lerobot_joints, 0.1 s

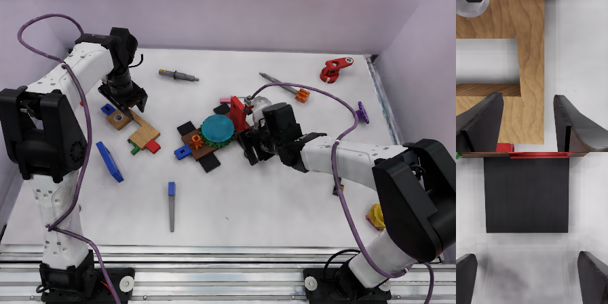R joints 28 102 52 3 -4 -4, 363 -101 24, 55 37 -74, 56 -83 0, 64. L joints -7 133 115 -65 -13 -56, 464 263 56, 16 20 -97, 77 -64 -1, 34. Camera -2 3 704, 46 -3 -89, 0 -100 3
{"right_j1.pos": 27.9, "right_j2.pos": 102.5, "right_j3.pos": 51.7, "right_j4.pos": 2.7, "right_j5.pos": -3.9, "right_j6.pos": -4.1, "right_grip.pos": 74, "left_j1.pos": -6.5, "left_j2.pos": 132.6, "left_j3.pos": 115.5, "left_j4.pos": -64.9, "left_j5.pos": -12.6, "left_j6.pos": -55.6, "left_grip.pos": 39}

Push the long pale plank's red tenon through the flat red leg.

{"right_j1.pos": 28.0, "right_j2.pos": 105.1, "right_j3.pos": 54.7, "right_j4.pos": 5.2, "right_j5.pos": -4.3, "right_j6.pos": -4.2, "right_grip.pos": 75, "left_j1.pos": -6.5, "left_j2.pos": 132.4, "left_j3.pos": 115.7, "left_j4.pos": -65.0, "left_j5.pos": -12.4, "left_j6.pos": -55.4, "left_grip.pos": 38}
